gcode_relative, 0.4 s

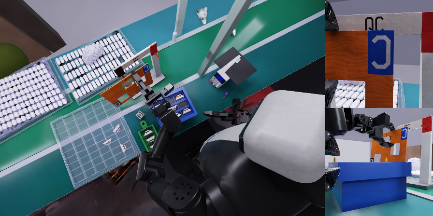R 187 -107 113, 66 75 0, 0 0 -100, 20. L 581 159 254, 99 8 -12, -12 0 -99, 78. Camera 227 192 927, 16 -10 -98, -53 -85 0

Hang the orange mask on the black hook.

T1 G91 G1 X0.0 Y0.0 Z0.0 A0.0 B0.0 C0.0 S20.3
T2 G91 G1 X8.0 Y0.2 Z-2.2 A0.0 B0.0 C0.0 S36.5
